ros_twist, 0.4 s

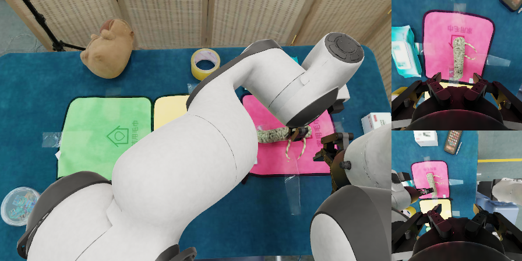R 339 -256 327, 3 1 -100, -100 2 -3, 85. L 545 -272 122, 0 0 -100, -99 -15 0, 85. Camera 261 -25 822, 34 0 -94, 0 -100 0

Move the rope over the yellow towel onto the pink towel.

finished: true
